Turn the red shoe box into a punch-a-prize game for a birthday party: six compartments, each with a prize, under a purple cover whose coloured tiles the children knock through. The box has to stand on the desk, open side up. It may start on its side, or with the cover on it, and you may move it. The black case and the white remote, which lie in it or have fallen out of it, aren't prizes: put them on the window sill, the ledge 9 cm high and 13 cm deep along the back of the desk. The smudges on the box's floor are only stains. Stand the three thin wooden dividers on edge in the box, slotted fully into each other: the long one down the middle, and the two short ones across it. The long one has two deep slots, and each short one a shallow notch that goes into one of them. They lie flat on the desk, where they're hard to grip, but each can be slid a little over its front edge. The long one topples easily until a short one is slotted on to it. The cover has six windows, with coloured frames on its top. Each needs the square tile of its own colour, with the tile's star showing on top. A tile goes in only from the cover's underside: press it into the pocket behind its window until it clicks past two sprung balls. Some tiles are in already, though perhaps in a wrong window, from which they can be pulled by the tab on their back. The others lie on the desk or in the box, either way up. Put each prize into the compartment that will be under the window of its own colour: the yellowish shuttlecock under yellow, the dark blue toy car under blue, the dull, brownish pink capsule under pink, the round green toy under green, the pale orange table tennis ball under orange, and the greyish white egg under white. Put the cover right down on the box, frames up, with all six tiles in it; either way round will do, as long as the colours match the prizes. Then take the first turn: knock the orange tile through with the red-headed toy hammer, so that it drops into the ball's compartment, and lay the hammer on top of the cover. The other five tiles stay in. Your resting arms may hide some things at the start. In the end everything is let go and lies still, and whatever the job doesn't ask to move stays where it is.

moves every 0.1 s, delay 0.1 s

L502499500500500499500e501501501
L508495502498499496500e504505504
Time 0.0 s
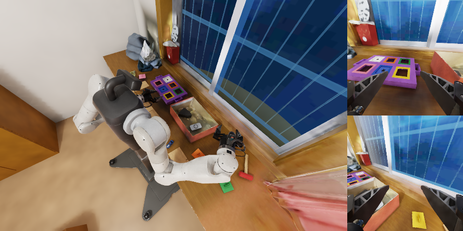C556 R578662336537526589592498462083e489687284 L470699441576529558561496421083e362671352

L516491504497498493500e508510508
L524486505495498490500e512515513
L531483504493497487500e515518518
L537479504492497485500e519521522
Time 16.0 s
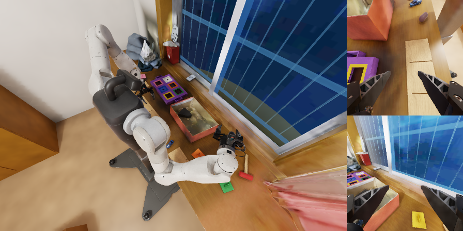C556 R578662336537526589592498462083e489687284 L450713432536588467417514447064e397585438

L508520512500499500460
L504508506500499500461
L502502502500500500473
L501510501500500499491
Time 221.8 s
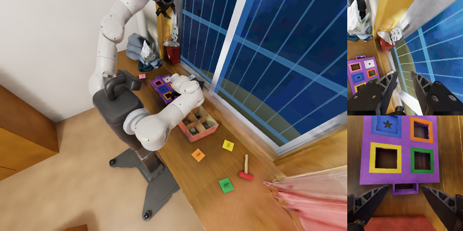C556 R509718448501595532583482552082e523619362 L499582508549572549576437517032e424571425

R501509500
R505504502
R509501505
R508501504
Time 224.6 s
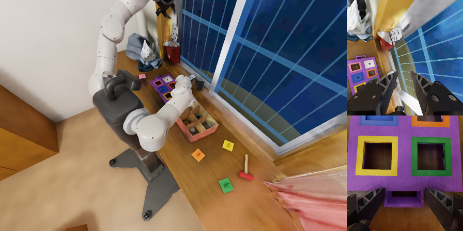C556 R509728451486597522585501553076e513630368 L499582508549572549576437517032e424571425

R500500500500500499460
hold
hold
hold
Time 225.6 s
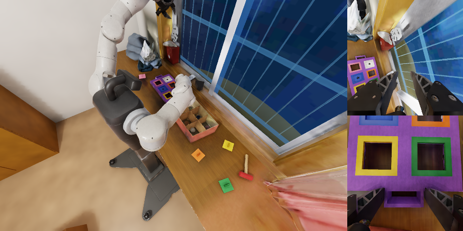C556 R509726451487597521585500553076e514627368 L499582508549572549576437517032e424571425

R500487501
R500485501
R500483502
R500485502
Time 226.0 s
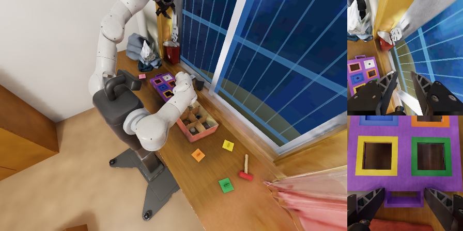C556 R509720451487597521585500553076e515623367 L499582508549572549576437517032e424571425

R500485501
R500484501
R500482502
R500483502
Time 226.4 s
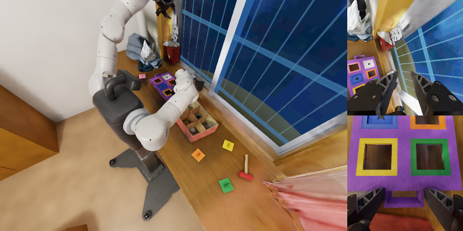C556 R509715451487597521585500553076e517619367 L499582508549572549576437517032e424571425

R500483502
R500487501
R500493501
R499497501
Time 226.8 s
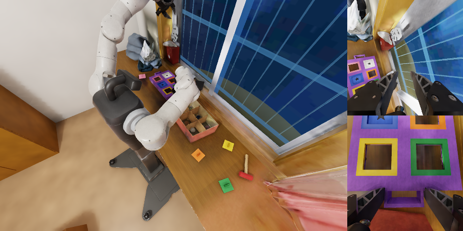C556 R509710451487597521585500553076e517616366 L499582508549572549576437517032e424571425

R499499501
R499498501
R499498501
R499498501
R499498501
R499498501
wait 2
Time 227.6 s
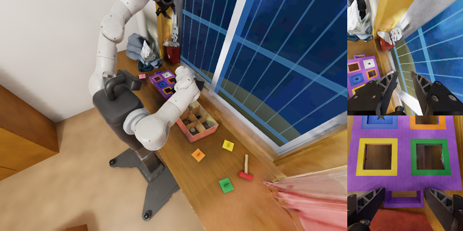C556 R509710451487597521585500553076e518616365 L499582508549572549576437517032e424571425

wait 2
R500499499501500503490e505500497
R500495494504499511490e517499488
R500488488507498520490e531497475
R501477483511498525490e539497464
R500464480515497528490e542496455
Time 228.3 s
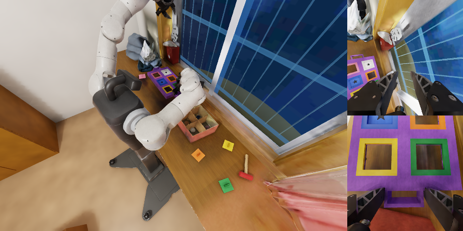C556 R509704447462587531581515556076e528615356 L499582508549572549576437517032e424571425

R500453477518496528490e539496451
R502450477519497524490e532497452
R503456480516498519490e523499459
R501471486510498511490e513500474
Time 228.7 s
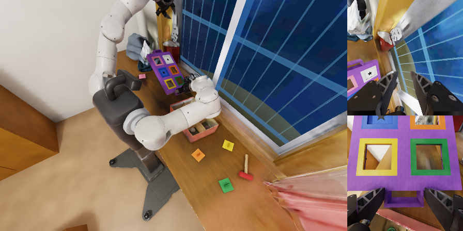C556 R509687439436562546572526565076e540614341 L499582508549572549576437517032e424571425

R500488494504499504490e505500490
R498498498
hold
hold
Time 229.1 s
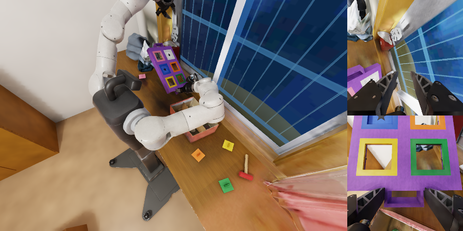C556 R510682437432555549569527567076e543614334 L499582508549572549576437517032e424571425

hold
R501500497502500501490e502502496
R505500488506500503490e507507483
R511500475511500506490e513513467
R513498463515501508490e515517452
R512494454519502509490e512519442
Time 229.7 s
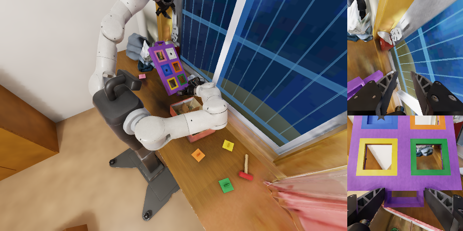C556 R513681430429544555568522570076e546617325 L499582508549572549576437517032e424571425

R509490448521502509490e507518437
R507487447521502507490e501516438
R504485451519503505490e497512444
R501486461515503504490e494508456
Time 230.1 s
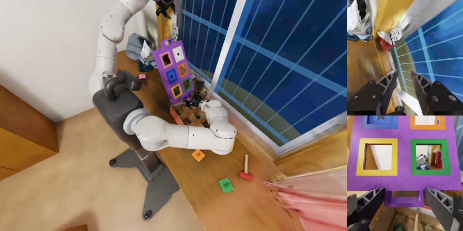C556 R517675410428518567569506572076e549623302 L499582508549572549576437517032e424571425

R499492475509501502490e495505473
R498498490503500501490e498502490
R498500498
hold
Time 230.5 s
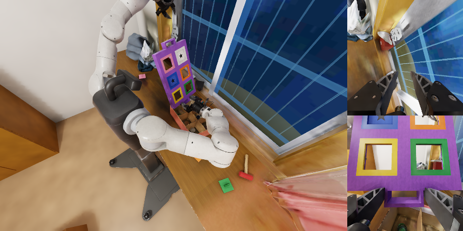C556 R517672402429509570570500572076e547625292 L499582508549572549576437517032e424571425

hold
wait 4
L501503496497502499500e497500501
L503512484490505495500e487500504
L505521469482509491500e474499507
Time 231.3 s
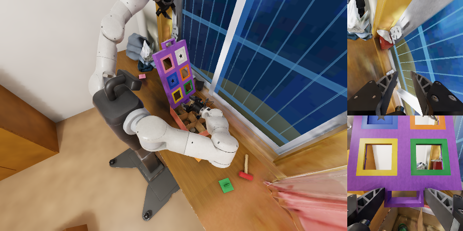C556 R517673402429509570570500572076e547625292 L500583506551573545575436518032e423571425

L507523452475513488500e466500509
L507518438472516487500e464503509
L503510432471517486500e462505508
L500501432473516487500e464506506
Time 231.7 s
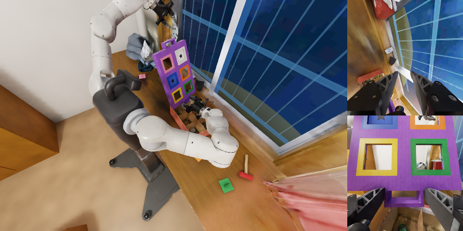C556 R517673402429509570570500571076e547625292 L503590485570571507567432529032e410572428

L497496443479513489500e471506504
L498495464487509493500e482504502
L499498485495504498500e494502501
L500501496
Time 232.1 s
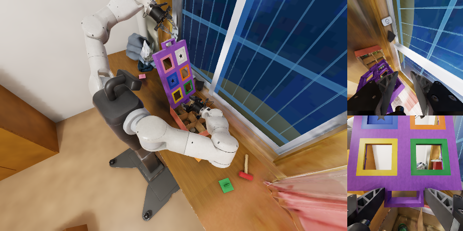C556 R517673402429509570570500571076e547625292 L502589466577559478563431536032e400574430

hold
hold
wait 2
L500502496496500499500e496503502
L500508484485501497500e489510507
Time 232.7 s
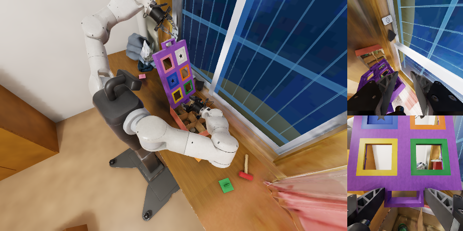C556 R517673402429509570570500571076e547625292 L502589465578559476563432537032e398576431

L498514468472503495500e481518512
L494516455461504496500e474526514
L489510446455506497500e469532514
L483502444453507497500e467536512
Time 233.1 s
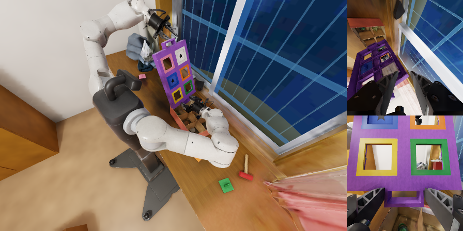C556 R517673402429509570570500571076e547625292 L500592452580537452561450562032e391583435

L479495447454508498500e468536508
L477490454460510500500e472532504
L479490465469509501500e479526502
L485492479481506500500e486516500
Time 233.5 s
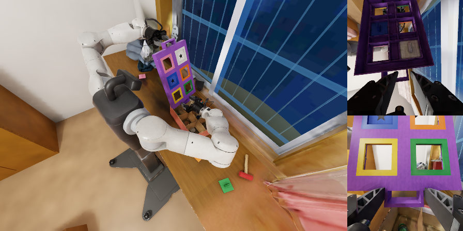C556 R517673402429509570570500571076e547625292 L491589431573496432568495573032e378596438

L494498490493503500500e494506500
L499500497
hold
hold
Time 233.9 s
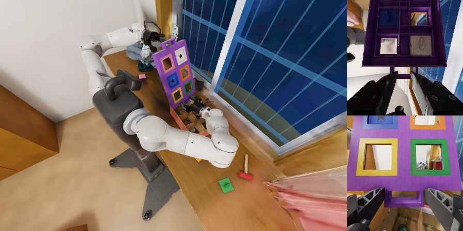C556 R517673402429509570570500571076e547625292 L489588429571492430570500571032e376599438

hold
L499503502500503498540
L498505504500507496540
L498507507500510494537
L497508509501512493518
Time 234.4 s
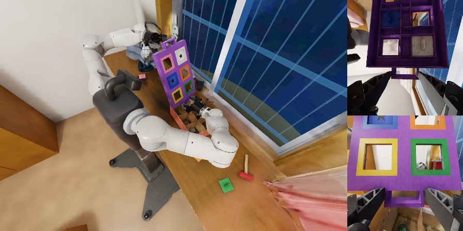C556 R517673402429509570570500571076e547625292 L488590430563488423577495564075e381599440

L499506507501507496507
L502501504
L506495495
L512492489
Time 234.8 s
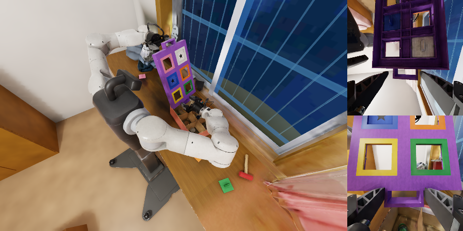C556 R517673402429509570570500571076e547625292 L488591431558487420580492559081e386598442

L505494487
L496497489e490508500
L496499494498495502500e480513498
L499499496496491503500
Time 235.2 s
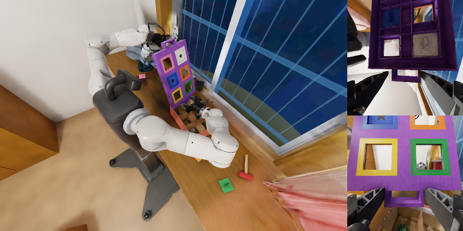C556 R517672402429508570570500572076e547625292 L490590427561487422578494562081e383599441

L503497493497489503500
L507497491497488503500
L507496490498494502500
L506497491
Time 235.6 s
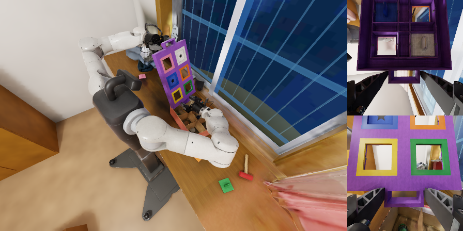C556 R517672402429508570570500572076e547625292 L492588426572486432569499572081e376602439

L508497494
L507497495
L506497495
L505498496
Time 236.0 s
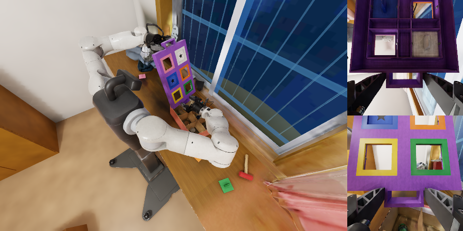C556 R517672402429508570570500572076e547625292 L494587423572486432569500573081e377601439

L504501497
L503504497
L503505497
L502503498500500500460
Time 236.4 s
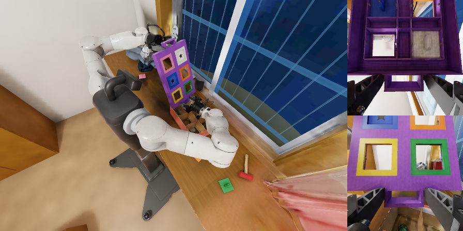C556 R517672402429509570570500572076e547625292 L496588422572486432569500573081e377601439

L501502499500500500460
L501501499500500500460
L501501499500500500460
L501501499500500500460
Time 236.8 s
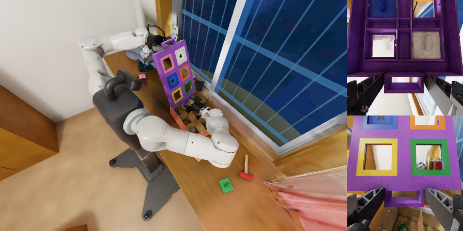C556 R517673402429509570570500572076e547625292 L496588422572486432569500573076e378601439

hold
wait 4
R500500500500500500514
R500500500500500500507
R500500500500500500506
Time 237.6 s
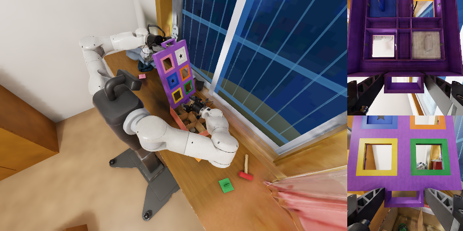C556 R518673402429509570570501571081e547625292 L496588422572486432569500573076e378601439

hold
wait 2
R501505498
R503511496
R504515496
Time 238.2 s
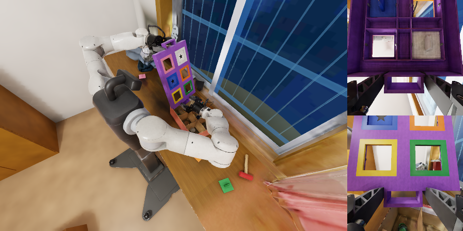C556 R518674401429508570570500572081e547626292 L496589422572486432569500573076e378601439

R504516496 L499498501
R502511497 L499498501
R505507495
R507504493
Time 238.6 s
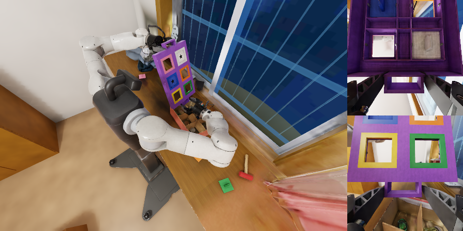C556 R519677400429508570570500572082e547627292 L496589422572486432569500573076e378601439

R509505493
R507505493
R507505493
R506504494
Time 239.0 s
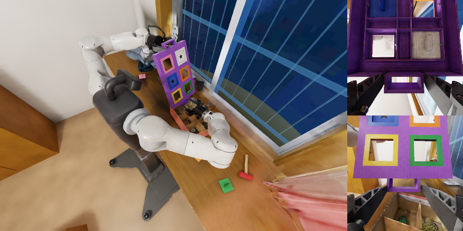C556 R521678398429508569570500572082e547627291 L496589422572486432569500572076e378601439

R506504495
R505504495
R505504495
R505504495
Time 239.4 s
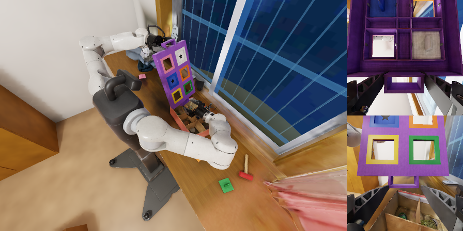C556 R523678396429508570570500572082e547627291 L496589422572486432569500573076e378601439

R505504495
R504504496
R504504496
R504504496
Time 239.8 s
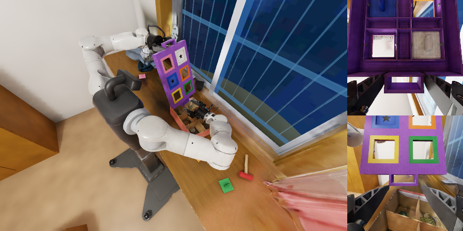C556 R525678395429508570570500572082e547627290 L496589422572486432569500573076e378601439

R504504496
R504504496
R504504495
R504504495
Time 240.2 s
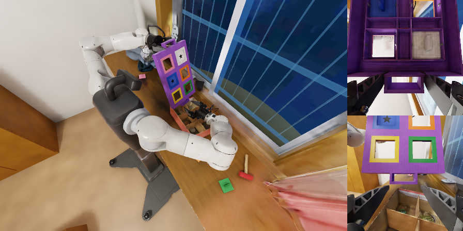C556 R526679394429508570570500572082e547627290 L496589422572486432569500573076e378601439

R504504496
R503503497
R502503498
R501503498
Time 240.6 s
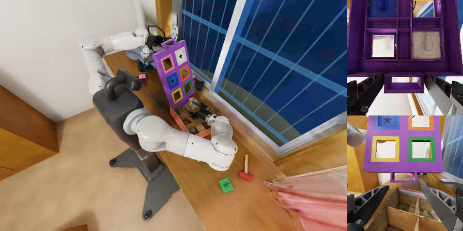C556 R527679393429508570570500572082e547627289 L496589422572486432569500573076e378601439

R501503499
R501503499
R501503499
R501503499
R500502499
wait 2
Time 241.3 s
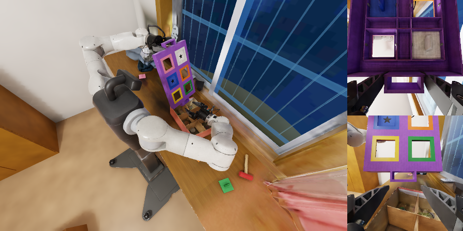C556 R527680393429508570570501571082e547627289 L496589422572486432569500573076e378599439

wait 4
L502502494503501503490e502494499
L506507480510504512490e508480496
L508515468520506522490e515462490
L505518470526504527490e516449481
L501516483528499527490e512447473
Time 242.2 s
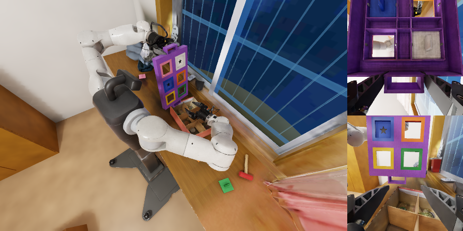C556 R527680393429509570570501571082e547627289 L498593413568515428573502569076e381591436

L497512495525494524490e507455471
L496506502517494515490e503472478
L498502503507497506490e501489490
L500502502
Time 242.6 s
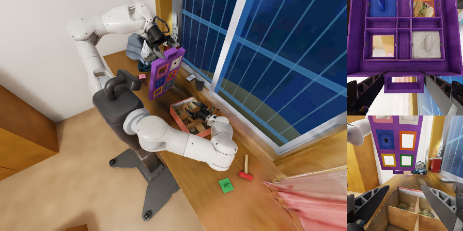C556 R527680393429509570570500571082e547627289 L497597410561553441568502573076e384575427

L500502501
L500502500
L500502501
L500502500
L500502500
L500502501
L500502501
L500503501
L500502501
L500502500
L500502500
L500502501
L502518502503499503490e503498499
L502557506510498513490e510492496
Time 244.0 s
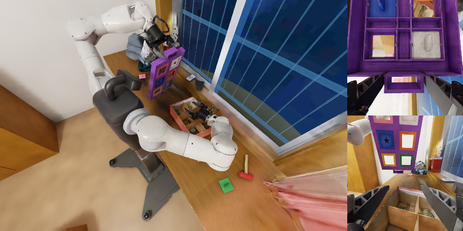C556 R527680393429509570570500571082e547627289 L497598411561554442568502574076e385574426

L493605511520497524490e519484491
L474635520527497532490e525479487
L447640527530500534490e529477483
L426624531530503533490e530478481
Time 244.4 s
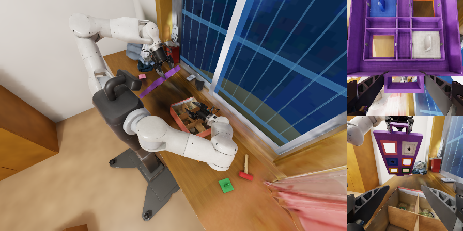C556 R527680393429509570570500571082e547627289 L491640419539586467564500577076e392568423

L417596529526506530490e527482481
L426565524519507524490e523486484
L451535514511505514490e514492489
L479514505505502506490e505497495
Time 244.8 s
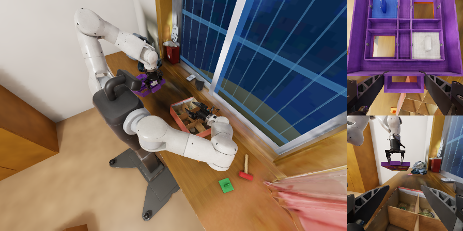C556 R527680393429509570570500571082e547627289 L463675430503600497569500572076e402561416

L494503501
L498501501
L498501501
L498501501
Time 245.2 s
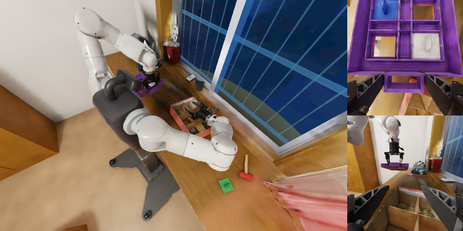C556 R527680393429509570570500571082e547627289 L459677430500600500570500571076e403561415

L498501501
L498501501
L498501501
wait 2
R505503500498501499500e500498500
R519509499492504498500e501493500
R539516496485509497500e501486499
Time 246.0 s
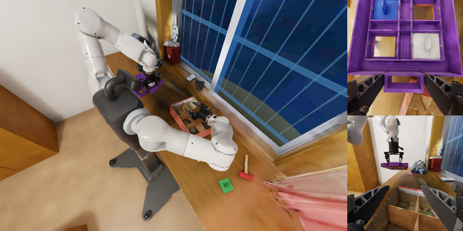C556 R529682392430513570571504570082e547625289 L459677431500600500570500571076e403561415

R559519491479515496500e501480498
R575520483475519495500e499475496
R587516473474523495500e498473495
R592510463474526495500e496472493
